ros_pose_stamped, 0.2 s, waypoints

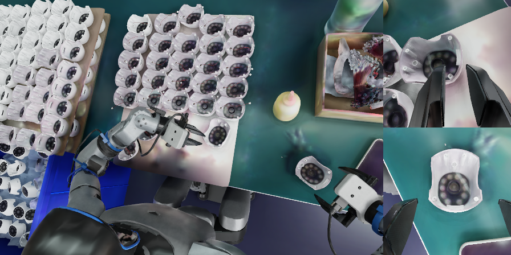R 167 -344 58, 36 59 -72, 85 -53 0, 81. L 226 -18 59, -11 -77 -63, -93 30 -20, 20. Camera 168 -186 709, 12 29 -95, 17 -95 -27
right_pose: {position: {x: 0.1670, y: -0.3438, z: 0.0585}, orientation: {x: -0.810, y: -0.451, z: -0.328, w: 0.184}}
right_gripper: {position: 0.0806}
left_pose: {position: {x: 0.2257, y: -0.0180, z: 0.0594}, orientation: {x: 0.494, y: -0.755, z: 0.322, w: 0.286}}
left_gripper: {position: 0.0199}

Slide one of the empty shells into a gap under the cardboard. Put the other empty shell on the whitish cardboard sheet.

right_pose: {position: {x: 0.1699, y: -0.3351, z: 0.0486}, orientation: {x: -0.808, y: -0.450, z: -0.330, w: 0.188}}
right_gripper: {position: 0.0816}
left_pose: {position: {x: 0.2173, y: -0.0228, z: 0.0528}, orientation: {x: 0.492, y: -0.757, z: 0.321, w: 0.287}}
left_gripper: {position: 0.0201}
